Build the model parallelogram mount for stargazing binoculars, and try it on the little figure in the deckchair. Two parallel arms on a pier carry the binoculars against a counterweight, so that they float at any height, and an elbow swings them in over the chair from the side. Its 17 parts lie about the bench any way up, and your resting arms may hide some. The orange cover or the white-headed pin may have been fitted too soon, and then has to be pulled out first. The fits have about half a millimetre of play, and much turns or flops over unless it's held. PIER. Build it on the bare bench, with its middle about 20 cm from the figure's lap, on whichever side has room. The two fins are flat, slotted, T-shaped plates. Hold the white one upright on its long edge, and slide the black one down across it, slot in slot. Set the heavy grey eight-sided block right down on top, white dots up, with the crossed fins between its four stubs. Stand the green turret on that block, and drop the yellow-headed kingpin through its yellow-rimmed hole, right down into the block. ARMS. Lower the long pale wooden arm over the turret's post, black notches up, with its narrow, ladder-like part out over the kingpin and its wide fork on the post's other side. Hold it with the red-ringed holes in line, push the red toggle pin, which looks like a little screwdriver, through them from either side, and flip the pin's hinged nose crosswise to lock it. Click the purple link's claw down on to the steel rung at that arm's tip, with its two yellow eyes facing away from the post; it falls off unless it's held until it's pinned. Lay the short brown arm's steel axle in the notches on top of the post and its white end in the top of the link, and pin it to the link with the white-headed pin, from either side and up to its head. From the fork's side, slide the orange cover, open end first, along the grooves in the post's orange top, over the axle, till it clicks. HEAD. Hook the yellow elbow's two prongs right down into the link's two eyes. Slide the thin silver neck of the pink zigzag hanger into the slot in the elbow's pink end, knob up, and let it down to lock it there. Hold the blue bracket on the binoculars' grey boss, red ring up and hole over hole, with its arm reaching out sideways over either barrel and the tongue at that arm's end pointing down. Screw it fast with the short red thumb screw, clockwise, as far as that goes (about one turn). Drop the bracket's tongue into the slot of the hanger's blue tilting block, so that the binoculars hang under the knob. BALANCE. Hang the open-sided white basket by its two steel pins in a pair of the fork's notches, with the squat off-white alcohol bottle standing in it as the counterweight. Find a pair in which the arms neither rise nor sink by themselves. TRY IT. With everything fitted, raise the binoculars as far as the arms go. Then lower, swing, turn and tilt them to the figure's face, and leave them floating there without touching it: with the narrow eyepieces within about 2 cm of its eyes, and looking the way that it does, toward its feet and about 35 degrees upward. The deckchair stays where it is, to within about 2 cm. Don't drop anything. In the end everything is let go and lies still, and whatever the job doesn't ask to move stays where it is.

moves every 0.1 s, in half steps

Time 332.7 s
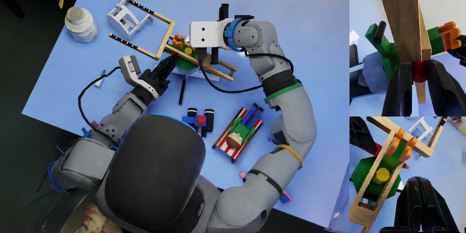C577 R510707346435568534501456590000e554677286 L500713336559510580535408485015e440720270

hold
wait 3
L501500502
L501502504498500501490
hold
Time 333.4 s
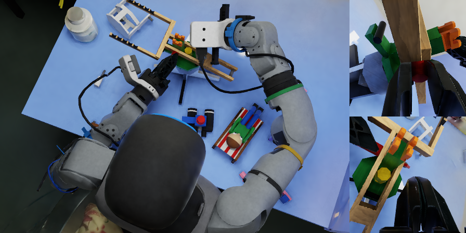C577 R510707345434568534501456590000e554678286 L500713336559510580535408486015e440720271

hold
hold
hold
R493506504
R488512508
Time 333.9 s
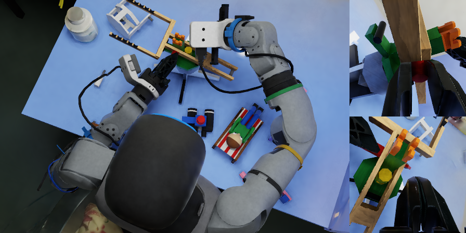C577 R509707346434567533501457590000e553678286 L500713336559510580535408486015e440720271

R484516514
R484518514
R487516513
R491510510
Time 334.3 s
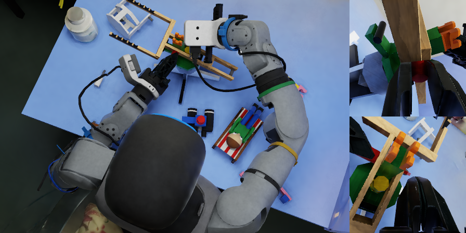C577 R507710347434567533502457590000e551679288 L500713336559510580535408486015e440720271

R494506506
R497502503
hold
hold
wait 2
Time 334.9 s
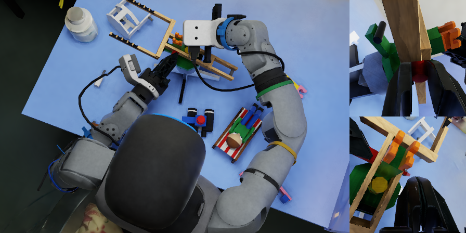C577 R506710348434567533502457590000e550679288 L500713336559510580535408486015e440720271

R497502503
R497504503
R496506501
R496506501
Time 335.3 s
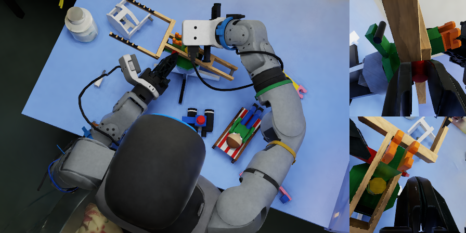C577 R506711348434567534501456590000e550679288 L500713336559510580535408486015e440720271

R496508501
R496510501
R498510501
R498510501
